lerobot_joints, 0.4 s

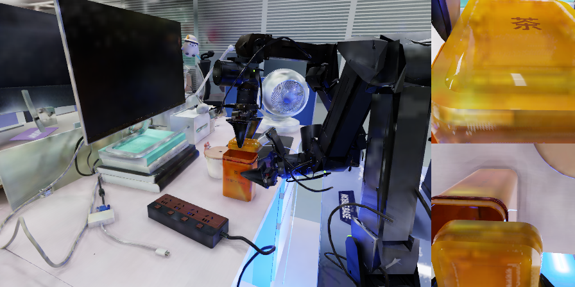R joints 47 129 135 -89 -7 48, 293 37 152, -3 15 -99, -4 -99 -15, 61. L joints -64 100 31 38 -61 -25, 271 61 82, 95 -2 -30, -3 -100 -1, 60. Camera 109 639 377, 39 -85 -35, -91 -41 0
{"right_j1.pos": 47.2, "right_j2.pos": 129.3, "right_j3.pos": 134.9, "right_j4.pos": -89.0, "right_j5.pos": -7.2, "right_j6.pos": 48.4, "right_grip.pos": 70, "left_j1.pos": -63.7, "left_j2.pos": 99.5, "left_j3.pos": 30.9, "left_j4.pos": 37.6, "left_j5.pos": -61.0, "left_j6.pos": -25.4, "left_grip.pos": 68}

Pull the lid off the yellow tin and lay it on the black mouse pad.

{"right_j1.pos": 35.1, "right_j2.pos": 106.9, "right_j3.pos": 102.6, "right_j4.pos": -78.8, "right_j5.pos": -7.7, "right_j6.pos": 38.8, "right_grip.pos": 24, "left_j1.pos": -63.7, "left_j2.pos": 99.6, "left_j3.pos": 31.0, "left_j4.pos": 37.6, "left_j5.pos": -61.1, "left_j6.pos": -25.4, "left_grip.pos": 100}
